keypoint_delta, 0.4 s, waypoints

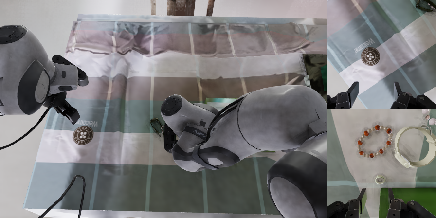R 150 924 335, 37 93 -1, 3 0 100, 40. L -305 708 365, 0 100 0, 80 0 -60, 63. Camera 964, 0 88 48, 100 0 0

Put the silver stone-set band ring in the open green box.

R499504503495501504496500495 L500500500497501503504501498
